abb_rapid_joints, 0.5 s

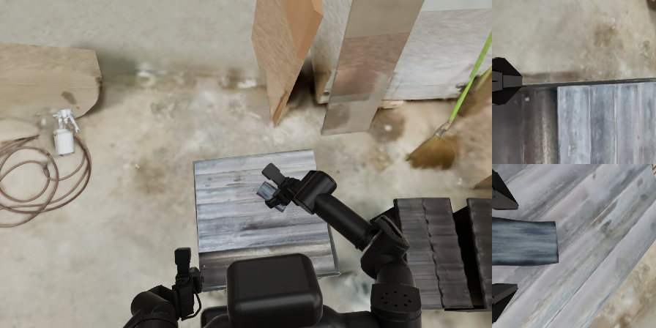R joints -34 -24 55 -77 -31 56 10, 483 -94 57, 30 31 -90, 72 -70 0, 84. L joints 32 48 -22 -127 66 33 48, 223 221 81, 45 -4 -89, -3 -100 2, 0. Camera 59 34 1376, 39 -2 -92, -10 -100 -2
T_ROB_R: MoveAbsJ [-34.3,-23.9,54.7,-77.1,-31.4,56.2,10.0], vmax, fine, tool0;
T_ROB_R: g_MoveTo 83.8;
T_ROB_L: MoveAbsJ [31.7,48.2,-21.7,-127.3,66.4,33.1,47.7], vmax, fine, tool0;
T_ROB_L: g_MoveTo 0.0;

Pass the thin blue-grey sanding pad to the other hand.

T_ROB_R: MoveAbsJ [-33.0,-23.2,55.4,-74.4,-30.5,53.1,10.3], vmax, fine, tool0;
T_ROB_R: g_MoveTo 83.6;
